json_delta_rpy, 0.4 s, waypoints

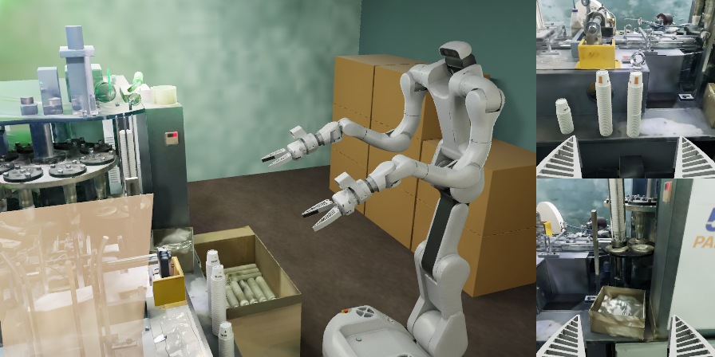R 551 -290 415, 94 0 -35, 1 -100 2, 88. L 546 210 351, 89 -3 -46, -2 -100 2, 98. Base. Camera 1202 1775 1132, -28 -90 -34, -95 30 0

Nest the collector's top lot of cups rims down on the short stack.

{"right": {"position": {"x": 7.8, "y": -17.4, "z": 45.1}, "rotation": {"roll": -0.7, "pitch": -5.3, "yaw": 0.0}, "grip": 0.67}, "left": {"position": {"x": 2.8, "y": -3.3, "z": 25.8}, "rotation": {"roll": 0.2, "pitch": -3.6, "yaw": -0.6}, "grip": 0.77}}
